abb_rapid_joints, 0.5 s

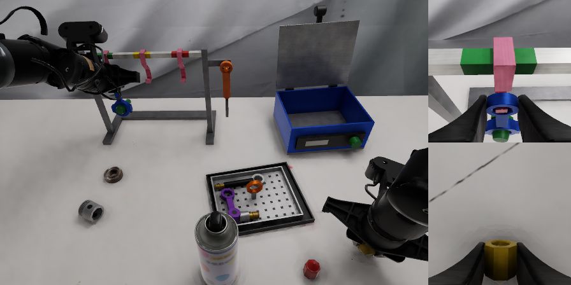R joints 25 89 -35 -25 34 80, 248 -241 32, 21 -13 -97, -57 -82 -2, 25. L joints -9 118 -86 17 13 -21, 565 233 165, 79 -3 -61, -4 -100 0, 28. Camera 16 -12 480, 73 4 -68, 1 -100 -5
T_ROB_R: MoveAbsJ [25.1,88.5,-34.6,-25.0,34.4,80.2], vmax, fine, tool0;
T_ROB_R: g_MoveTo 25.4;
T_ROB_L: MoveAbsJ [-9.4,117.6,-85.8,17.2,13.3,-20.6], vmax, fine, tool0;
T_ROB_L: g_MoveTo 27.7;

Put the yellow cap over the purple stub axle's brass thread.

T_ROB_R: MoveAbsJ [25.8,85.7,-36.9,-23.4,39.8,78.3], vmax, fine, tool0;
T_ROB_R: g_MoveTo 14.9;
T_ROB_L: MoveAbsJ [-9.4,118.7,-87.4,16.9,13.8,-20.5], vmax, fine, tool0;
T_ROB_L: g_MoveTo 16.9;
